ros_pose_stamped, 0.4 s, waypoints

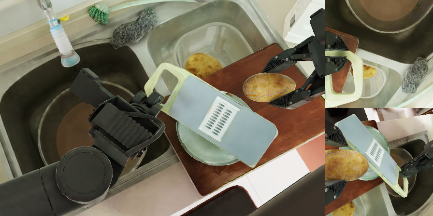R 288 -254 376, 13 59 -80, 94 -32 -8, 60. L 389 -42 292, 34 -40 -85, 33 -80 50, 11. Camera 163 53 1015, 27 -14 -95, -45 -89 0
right_pose: {position: {x: 0.2883, y: -0.2540, z: 0.3759}, orientation: {x: -0.778, y: -0.541, z: -0.236, w: 0.215}}
right_gripper: {position: 0.0597}
left_pose: {position: {x: 0.3895, y: -0.0423, z: 0.2924}, orientation: {x: 0.940, y: 0.206, z: 0.129, w: 0.240}}
left_gripper: {position: 0.0110}

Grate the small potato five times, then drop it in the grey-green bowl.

right_pose: {position: {x: 0.2880, y: -0.2524, z: 0.3742}, orientation: {x: -0.778, y: -0.542, z: -0.234, w: 0.214}}
right_gripper: {position: 0.0186}
left_pose: {position: {x: 0.3815, y: -0.0295, z: 0.2953}, orientation: {x: 0.887, y: 0.216, z: 0.166, w: 0.374}}
left_gripper: {position: 0.0000}
